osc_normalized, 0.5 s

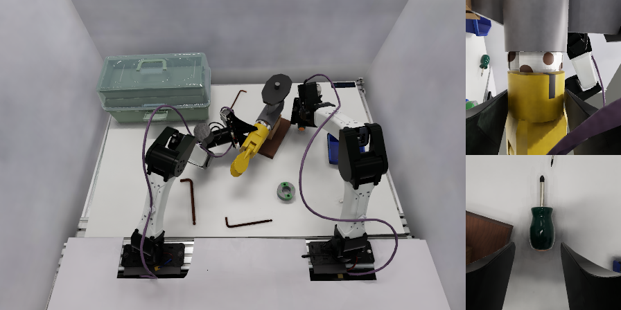R 498 -239 58, 64 -12 -76, -19 -98 0, 52. L 376 -41 148, 21 -97 16, 12 18 98, 62. Camera -167 25 946, 50 2 -87, -1 -100 -2

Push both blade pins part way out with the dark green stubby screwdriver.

[0.013, -0.004, -0.078, -0.001, 0.004, 0.000, -0.27, 0.000, 0.000, 0.000, 0.000, 0.000, 0.000, -0.41]
